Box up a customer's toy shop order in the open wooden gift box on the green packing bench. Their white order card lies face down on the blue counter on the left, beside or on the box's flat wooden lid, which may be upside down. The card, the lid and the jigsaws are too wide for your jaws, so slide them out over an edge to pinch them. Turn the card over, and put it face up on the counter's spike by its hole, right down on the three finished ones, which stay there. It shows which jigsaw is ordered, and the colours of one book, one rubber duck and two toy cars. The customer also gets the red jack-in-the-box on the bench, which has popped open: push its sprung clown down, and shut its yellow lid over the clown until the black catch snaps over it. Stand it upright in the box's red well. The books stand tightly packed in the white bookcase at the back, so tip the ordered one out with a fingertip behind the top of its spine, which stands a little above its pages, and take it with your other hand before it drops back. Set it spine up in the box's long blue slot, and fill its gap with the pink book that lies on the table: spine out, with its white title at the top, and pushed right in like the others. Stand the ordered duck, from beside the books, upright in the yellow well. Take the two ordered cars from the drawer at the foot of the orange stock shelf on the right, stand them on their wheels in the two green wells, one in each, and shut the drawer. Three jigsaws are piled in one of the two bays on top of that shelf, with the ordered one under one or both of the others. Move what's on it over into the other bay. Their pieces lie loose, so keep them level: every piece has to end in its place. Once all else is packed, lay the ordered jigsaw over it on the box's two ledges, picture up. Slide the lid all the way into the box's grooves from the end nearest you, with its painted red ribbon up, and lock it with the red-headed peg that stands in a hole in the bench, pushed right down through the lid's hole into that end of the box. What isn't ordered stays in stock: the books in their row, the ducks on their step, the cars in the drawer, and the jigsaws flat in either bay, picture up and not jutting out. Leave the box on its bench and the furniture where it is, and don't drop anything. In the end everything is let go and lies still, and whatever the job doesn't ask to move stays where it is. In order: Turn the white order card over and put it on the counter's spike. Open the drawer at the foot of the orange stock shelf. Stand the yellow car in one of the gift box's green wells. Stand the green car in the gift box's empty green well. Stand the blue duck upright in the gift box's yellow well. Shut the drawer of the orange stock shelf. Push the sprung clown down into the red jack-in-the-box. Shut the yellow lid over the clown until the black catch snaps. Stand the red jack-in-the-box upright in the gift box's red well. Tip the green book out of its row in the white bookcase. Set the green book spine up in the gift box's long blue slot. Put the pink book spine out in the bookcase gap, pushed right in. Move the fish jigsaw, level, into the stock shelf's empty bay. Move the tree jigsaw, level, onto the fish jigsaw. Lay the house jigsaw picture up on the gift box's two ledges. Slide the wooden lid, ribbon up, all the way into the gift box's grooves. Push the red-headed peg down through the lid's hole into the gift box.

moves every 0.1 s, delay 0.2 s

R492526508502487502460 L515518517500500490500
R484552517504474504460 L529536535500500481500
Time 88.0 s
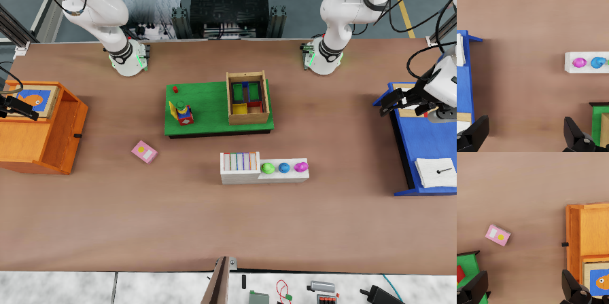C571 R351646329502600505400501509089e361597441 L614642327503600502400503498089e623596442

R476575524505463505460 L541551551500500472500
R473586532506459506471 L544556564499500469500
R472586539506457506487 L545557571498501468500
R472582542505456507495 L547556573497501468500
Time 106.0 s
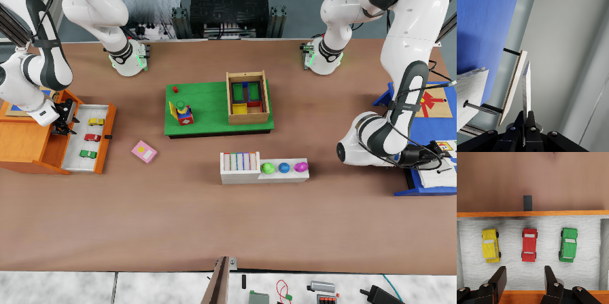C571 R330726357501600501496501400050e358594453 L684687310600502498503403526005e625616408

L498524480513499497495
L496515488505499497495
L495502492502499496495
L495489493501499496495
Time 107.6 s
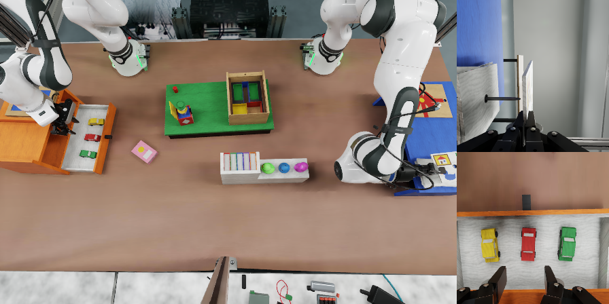C571 R330725357501600501496501400050e358594453 L684695300600500500500400500005e624627398

L500505500
L500505500
L500503500
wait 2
L500507500
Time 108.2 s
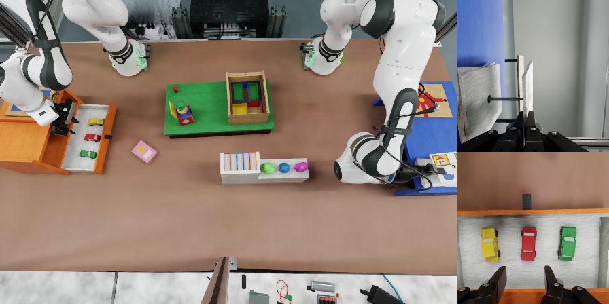C571 R330725357501600501496501400050e358594453 L684696300600500500500400499005e624628398

L500515500
L500514500
L500517500
L500517499
L500520500
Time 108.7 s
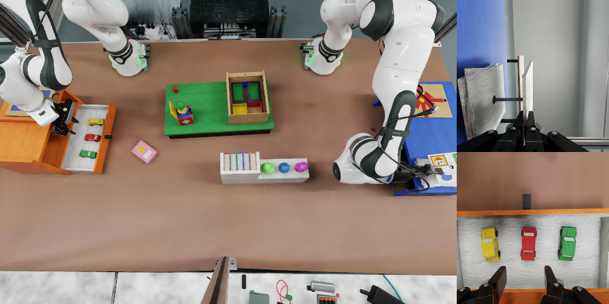C571 R330725357501600501496501400050e358594453 L684698301600499500499400498005e624629397

L500520500498501502495
L500523500498501502495
L500525500498501503495
L500528500498501503495
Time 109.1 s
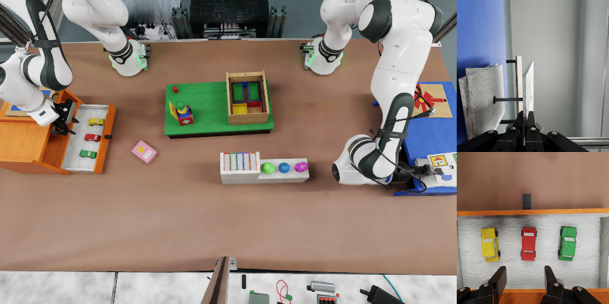C571 R330726357501600501496501400050e358594453 L684699300600498500498400499005e624630396

L500530500498501503495
L500533500498501504495
L500532500498501504495
L500532500498501505495
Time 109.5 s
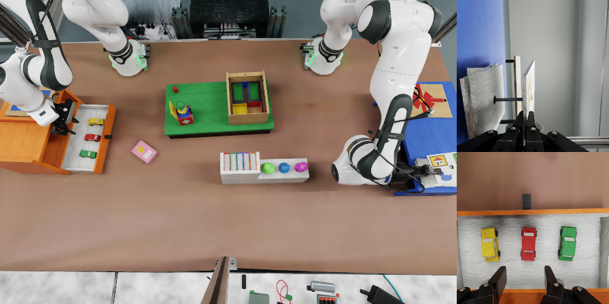C571 R330726357501600501496501400050e358594453 L684699300600496500496400499005e624631396

L500532500498501506495
L500532500499501506495
L500532500499501506495
L500532500499501506495
L500532500499501506495
L500532500499501506495
L500510500499501506495
L500488500499501506495
L500489500499501506495
L501489502499501505495
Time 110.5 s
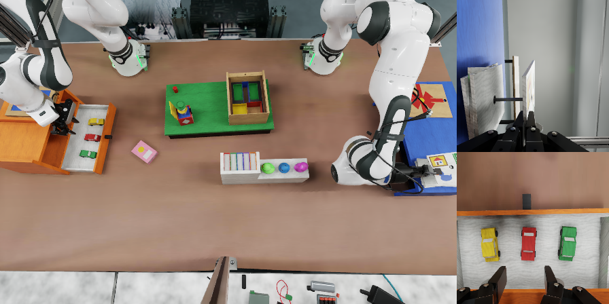C571 R330726357501600501496501400050e358594453 L684699300600495500495400500005e624631396

L501494504500500505495
L501500506501500505495
L501503506502500505495
L501504507502500505495
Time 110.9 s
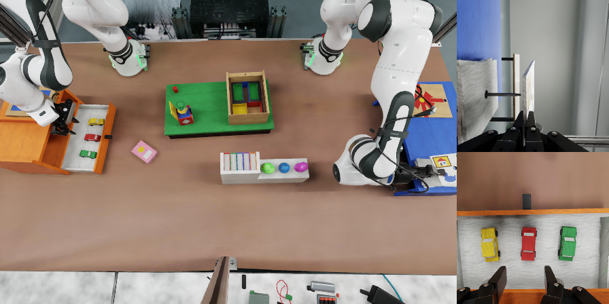C571 R330726357501600501496501400050e358594453 L684696299600496499496400502005e624630397

L502501506501500504495
L502500506
L501499505
L500500504
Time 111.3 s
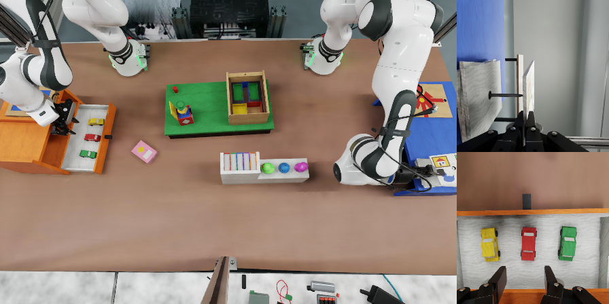C571 R330726357501600501496501400050e358594453 L684697299600500500500400501005e624629397

L499501502
L499501501
L499502499
hold
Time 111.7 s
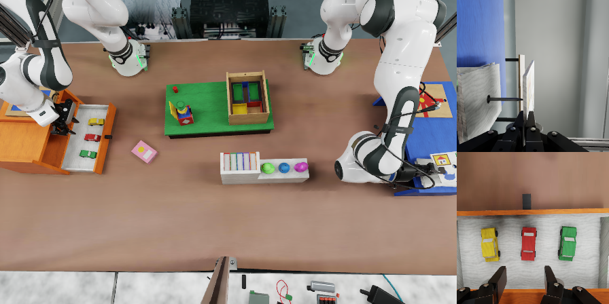C571 R330726357501600501496501400050e358594453 L685696301600501499501400500005e624627399

hold
L500507499
L500514499
L500514498
L500519498
L500520498
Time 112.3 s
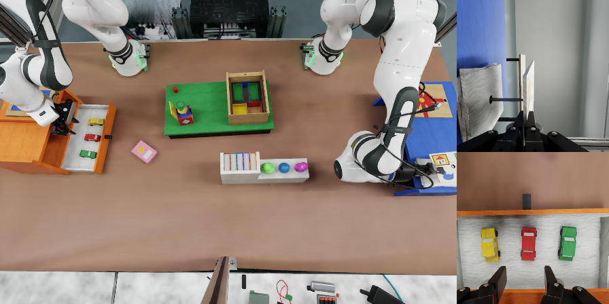C571 R330726357500600501496501400050e358594453 L684698301600501499501400499005e624627398

L500520497
L500520497
L500523497
L501526497
L500529497
L500532497
L500534497
L500534497
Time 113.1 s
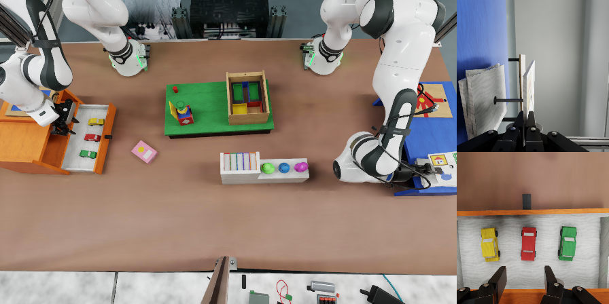C571 R330726357500600501496501400050e358594453 L684699301600501499501400499005e624628398

L500534497
L501534497
L500534497
L500534497
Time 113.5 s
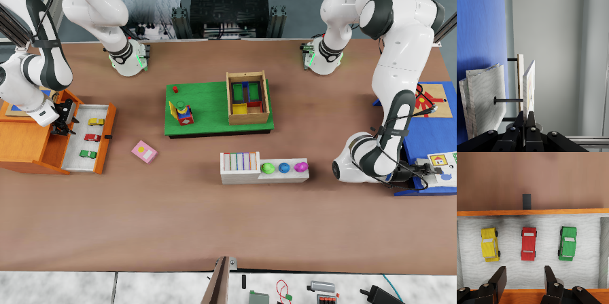C571 R330726357500600501496501400050e358594453 L684699301600499499499400499005e624628398

L501534497
L501534497
L501534497
L503512495
L505491493
L505492493
L505492494
L503494495
L501497496
L501499496
L501499496
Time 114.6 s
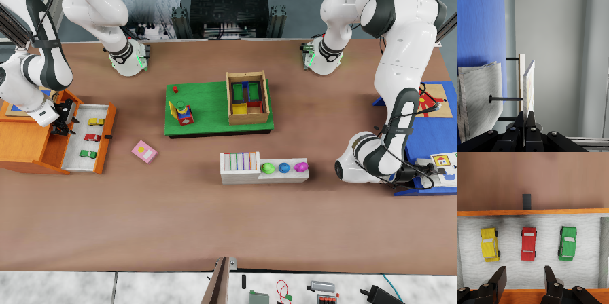C571 R330726357500600501496501400050e358594453 L685697300600501499501400501005e625627398

L501499496
L500499496
L499500497
L498501498
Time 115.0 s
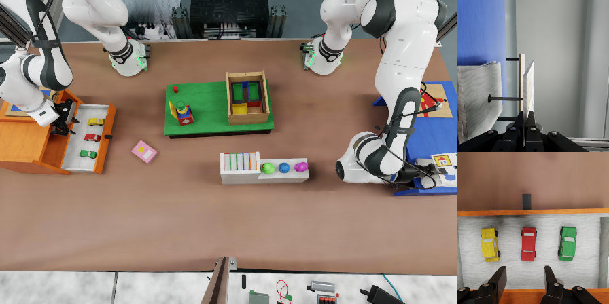C571 R330726357500600501496501400050e358594453 L686697300600501499501400501005e625627398

L498502498
L498502499
L499502499
hold
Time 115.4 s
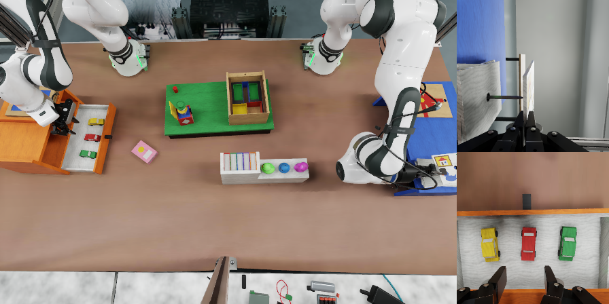C571 R330726357500600501496501400050e358594453 L685696299600501499501400501005e624628398

hold
L501499501
L501498502
L500498502
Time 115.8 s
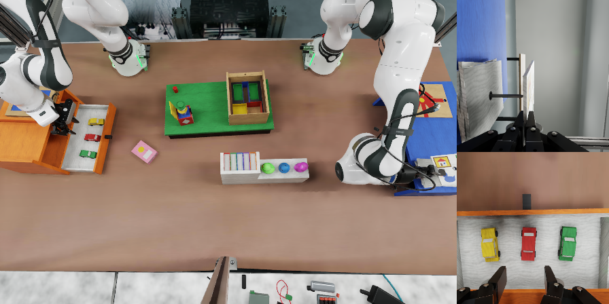C571 R330726357500600501496501400050e358594453 L686697299600501499501400501005e624628398

L500499502
L500506502
L500513502
L500513501
L500516501
L500516500
L500515500
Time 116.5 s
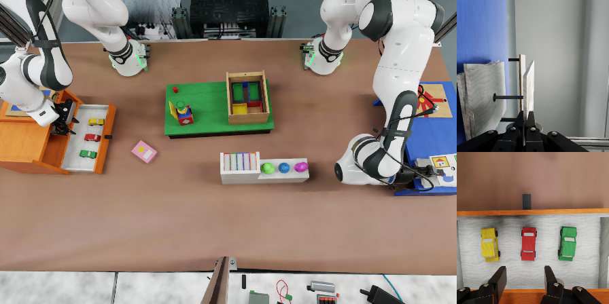C571 R330726357500600501496501400050e358594453 L686699299600501500501400499005e624629397

L500511500
L500510500497500499495
L500509500497500499495
L500510499497500499495
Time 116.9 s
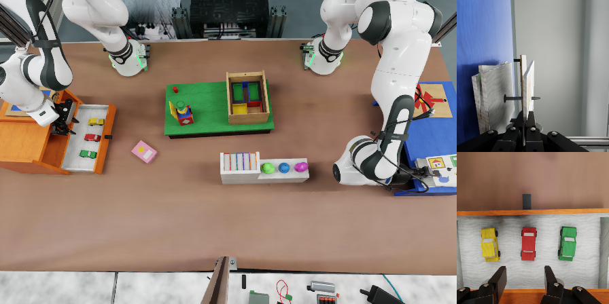C571 R330726357500600501496501400050e358594453 L686703300600501500501400498005e624631396

L499510499497500499495
L499510499496500499495
L499507500496500499495
L500504500497500499495
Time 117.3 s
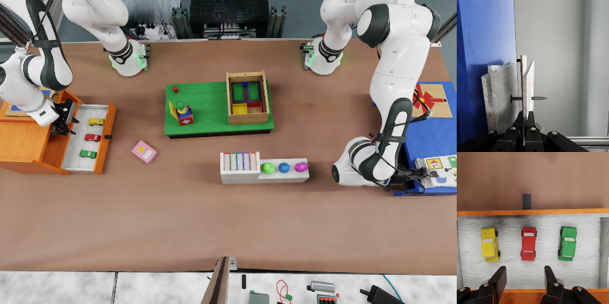C571 R330726357500600501496501400050e358594453 L686706300600501500501400497005e624633395

L500502500497500499495
L500501500497500499495
L500500500497500500495
L499501500497500500514
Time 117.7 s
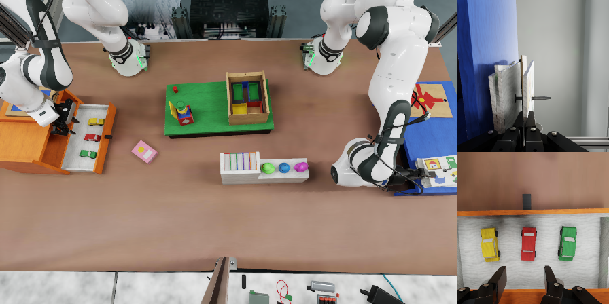C571 R330726357500600501496501400050e358594453 L686707300600501500501400498005e624634394

L499501500497500500509
L500501500498500500509
hold
hold
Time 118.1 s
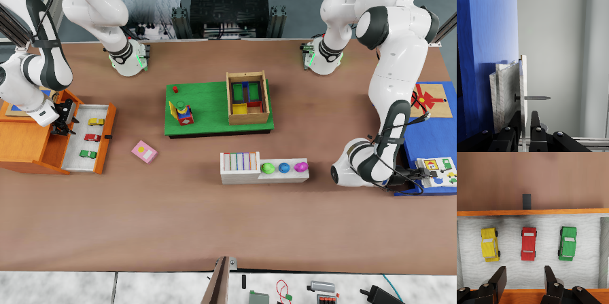C571 R330726357500600501496501400050e358594453 L686707300600500500500400500014e624634394

hold
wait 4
L490500500
L481500500
L473500500
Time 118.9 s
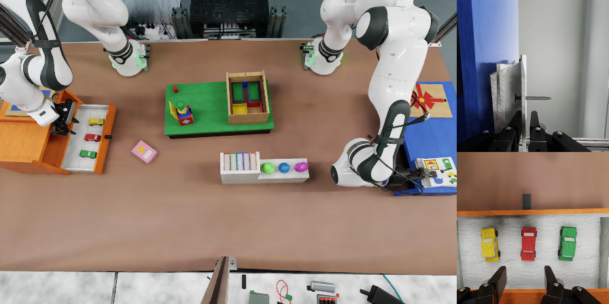C571 R330726357500600501496501400050e358594453 L686707300600500500500400501014e623634394

L468500499
L465497498500500503500
L465495497500500507500
L473488495500500514500
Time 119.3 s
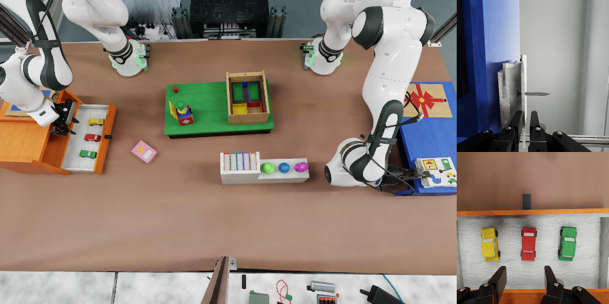C571 R330726357500600501496501400050e358594453 L678707300600501500501400501014e621634394

L482481494501500520500
L491475493502501524500
L497471493502502527500
L499471494502502528500
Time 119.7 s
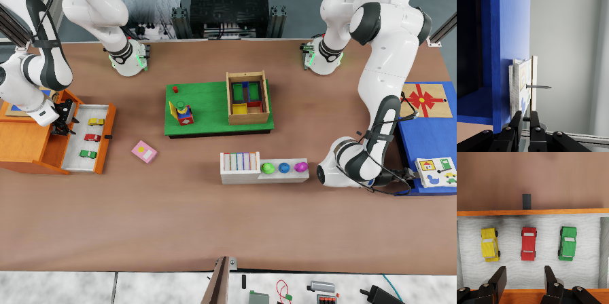C571 R330726357500600501496501400050e358594453 L669706298599512501512401503014e619632396

L499473494502503528500
L496475494502503527500
L495476493502504527500
L494476493501504526500
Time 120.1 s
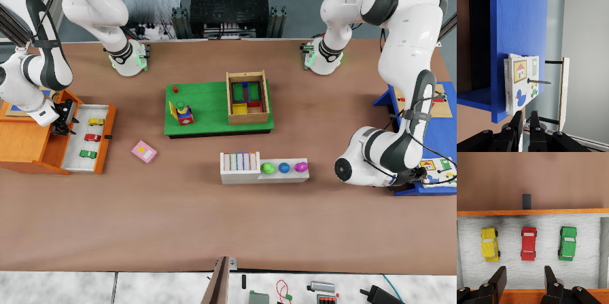C571 R330726357500600501496501400050e358594453 L668698296592539502539408504014e624622402

L494476492501504526500
L496482495501504518500
L498488496501504510500
L498495498501504505500
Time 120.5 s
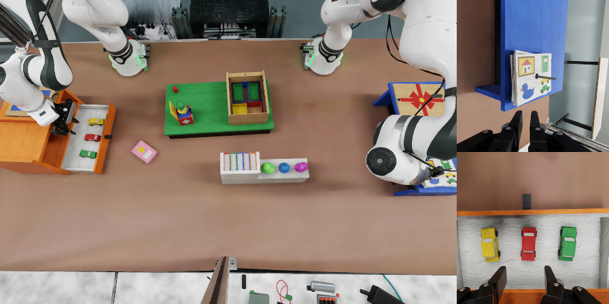C571 R330726357500600501496501400050e358594453 L666692294578562501562422504014e628617407

L497499500502504502500
L498499500502504502500
L499499500502504501500
L501499500501503501500
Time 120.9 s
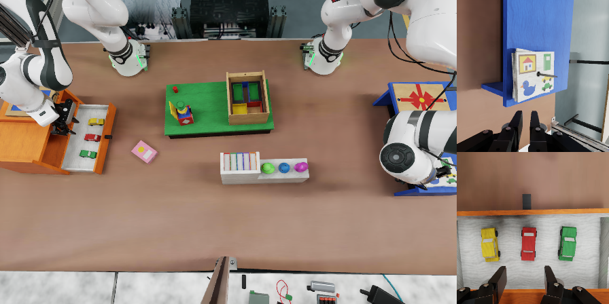C571 R330726357500600501496501400050e358594453 L665690293575566501566425504014e629616408

L502498501
L502498502
L501498503
L500498503
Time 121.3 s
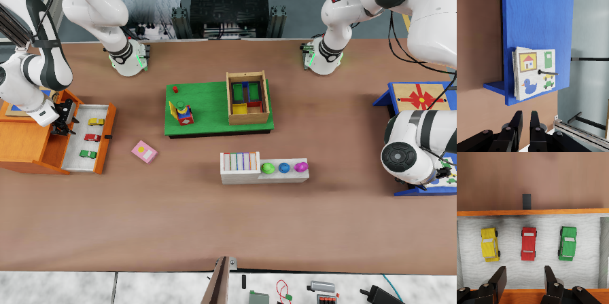C571 R330726357500600501496501400050e358594453 L665690292574568500568426501014e630616408

L500498503
L500498503
L500498502
hold
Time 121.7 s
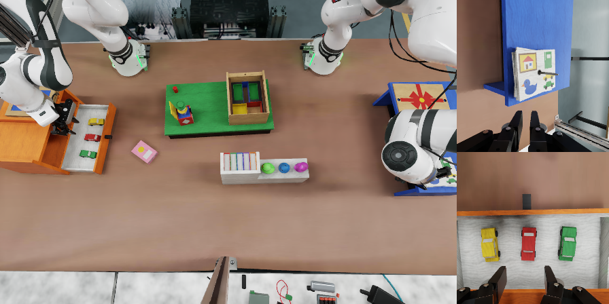C571 R330726357500600501496501400050e358594453 L665690293574567500567426501014e630615409

hold
hold
hold
hold
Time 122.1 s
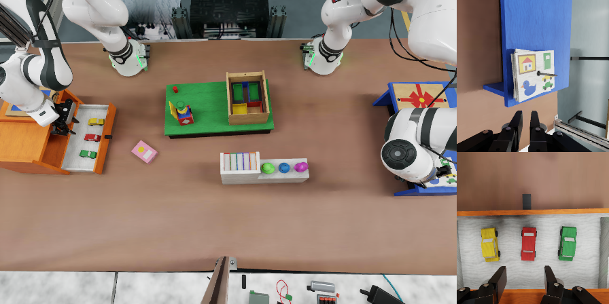C571 R330726357500600501496501400050e358594453 L665689293574567499567426501014e630615409

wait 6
R502508512500498500500
R504517525
R505524536500496500500
R503520532499496500500
R501520534499495501500
R500520534499494501500
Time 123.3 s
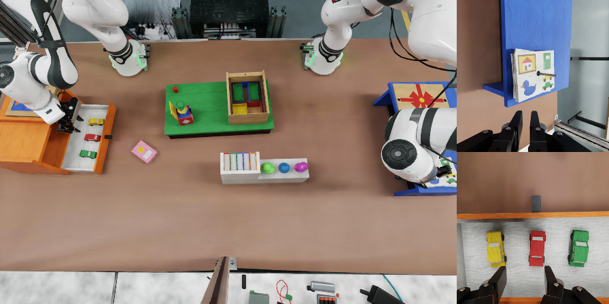C571 R332731363501600502496502400050e358594454 L665689293574567499567426501014e630615409

R499522536499493501500
R498518530500494500500
R496520522500495500500
R495519513499496501500
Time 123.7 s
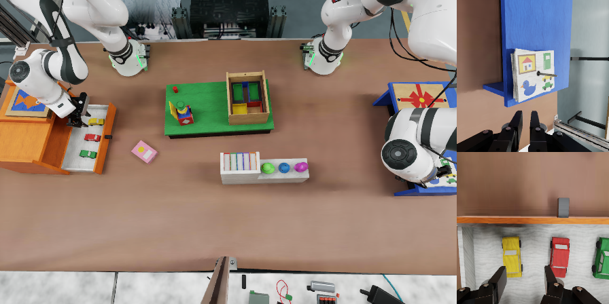C571 R334739374501600501500501400050e358594457 L665689293574567499567426501014e630615409

R494520507499496501500
R493520504500497501500
R492521502501497501500
R492520501502497500500
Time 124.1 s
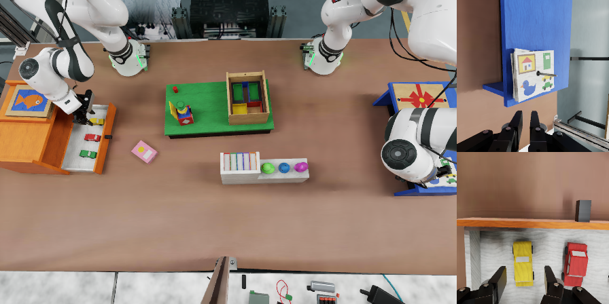C571 R335743377501600499501499400050e358594457 L665689293574567499567426501014e630615409

R492519500502497500500
R493518500502497500500
R493517499
R494517499
